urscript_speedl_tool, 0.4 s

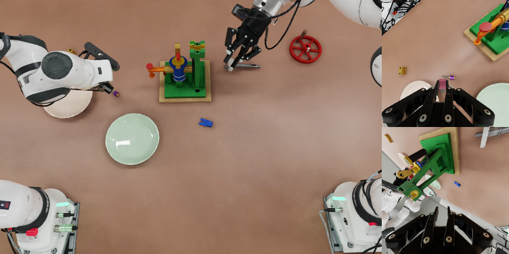R 116 820 509, -54 49 -69, 79 57 -23, 30. L -336 931 497, 1 93 36, 81 20 -56, 21. Camera 1039, -2 94 33, 100 2 0

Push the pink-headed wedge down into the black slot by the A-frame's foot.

speedl(in_tool([0.000, 0.000, 0.000, 0.00, 0.00, 0.00]), a=5) # right
rq_move(171) # right
speedl(in_tool([0.086, 0.132, -0.015, 0.14, 0.38, -0.25]), a=5) # left
rq_move(255) # left
